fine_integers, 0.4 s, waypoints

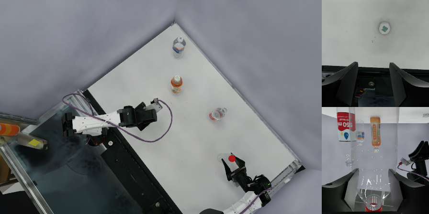R 443 -245 162, 14 83 -55, -99 16 -1, 51. L 222 197 153, 30 6 -95, 0 -100 -6, 55. Camera 223 27 1247, 11 14 -98, 77 -63 0
44266,-24538,16227,-14694,17219,7871,5139,22204,19658,15276,-30501,104,-4609,5487

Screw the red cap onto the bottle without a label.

44297,-23632,15119,-14238,16642,8648,1048,22422,18456,7605,-29866,-10244,-823,5476
